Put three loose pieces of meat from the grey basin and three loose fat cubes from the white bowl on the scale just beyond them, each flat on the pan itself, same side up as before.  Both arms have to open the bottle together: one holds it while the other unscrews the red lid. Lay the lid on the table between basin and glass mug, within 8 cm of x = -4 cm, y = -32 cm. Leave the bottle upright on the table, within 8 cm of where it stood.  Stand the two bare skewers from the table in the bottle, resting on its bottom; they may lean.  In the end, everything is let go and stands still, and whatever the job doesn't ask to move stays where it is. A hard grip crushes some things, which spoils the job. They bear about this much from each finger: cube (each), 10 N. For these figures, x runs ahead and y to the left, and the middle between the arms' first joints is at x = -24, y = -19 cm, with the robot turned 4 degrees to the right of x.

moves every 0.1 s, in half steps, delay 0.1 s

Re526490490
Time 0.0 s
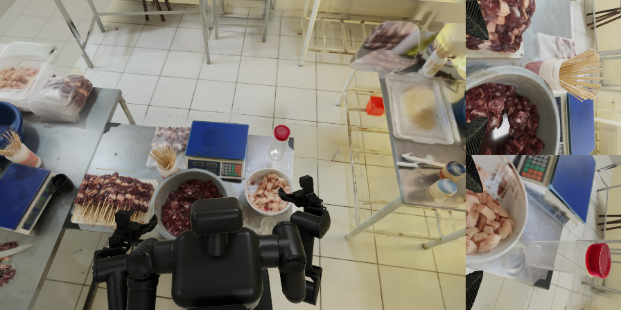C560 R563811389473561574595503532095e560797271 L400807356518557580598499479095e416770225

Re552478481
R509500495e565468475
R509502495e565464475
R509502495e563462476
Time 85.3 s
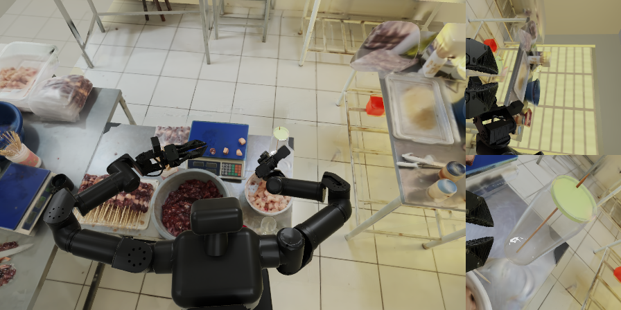C560 R542819431519575563561541432015e594748344 L471750405592506538538497407013e358729314

R438452505457548527500
R440456506455548527500
R438468503455550527500e409458565
R441478502457552527500e406450559
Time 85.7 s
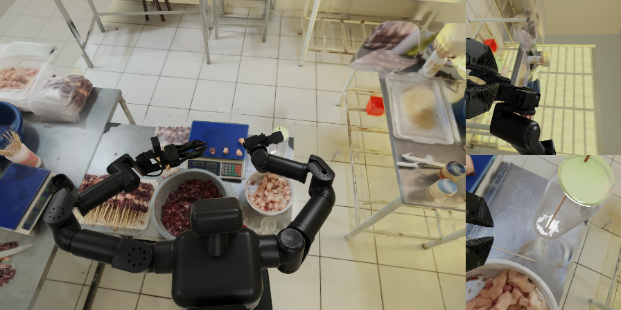C560 R531813429519595524525519405014e578745357 L471750405592506538538497407013e358729314

R454518506466542520500
R464566508471534515500
R478614496480520509500
R489632496493506503500
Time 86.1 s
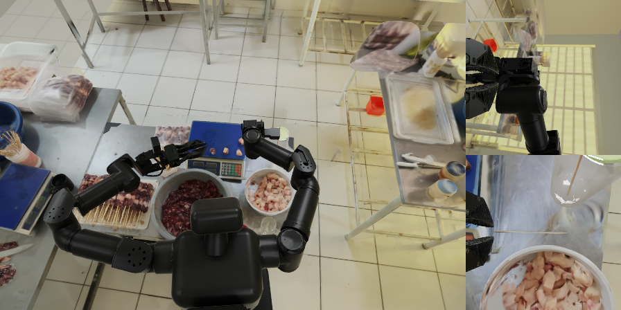C560 R523821429508600497497497400014e562744364 L471750405592506538538497407013e358729314

R496636489
R498634489
R497604491e461564481
R497576491e465552482
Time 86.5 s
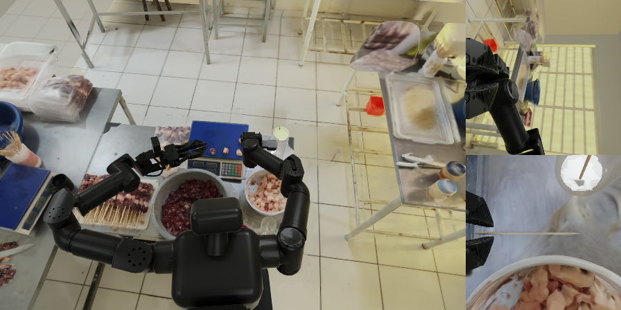C560 R523846430508600496496496400014e554756362 L471750405592506538538497407013e358729314

R494542489
R497516493
hold
hold
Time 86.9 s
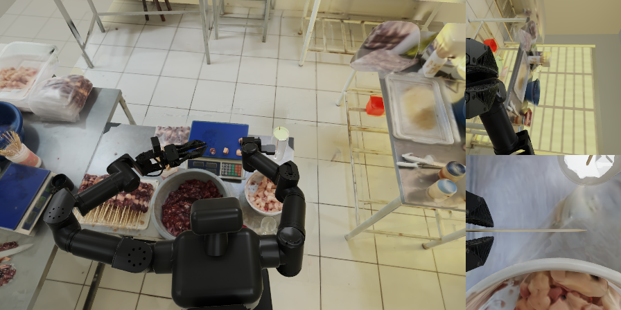C560 R522853428507600494495494400014e550762360 L471750405592506538538497407013e358729314

hold
R499508504
R497516506502502502500
R498518502
R498514498
R498508498
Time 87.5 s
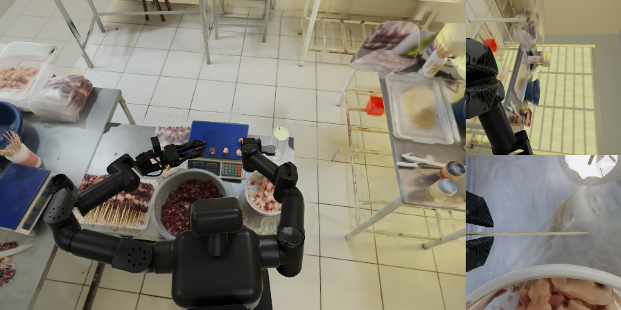C560 R522856429506600495495495400014e549763360 L471750405592506538538497407013e358729314

R498504500
R500502500500500500486
R500502500500500500486
R498502498500500500491e497510495
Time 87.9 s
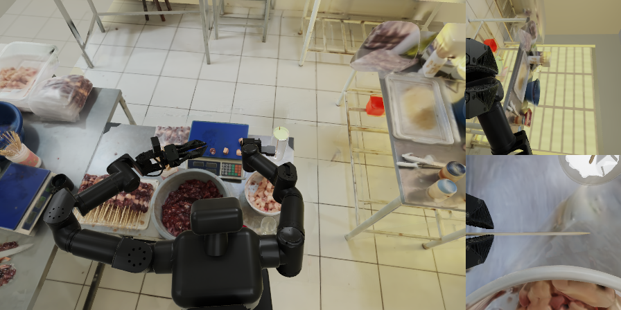C560 R522856429506600495495496400006e548763360 L471750405592506538538497407013e358729314

Re497510495
R497504495
R498502498
hold
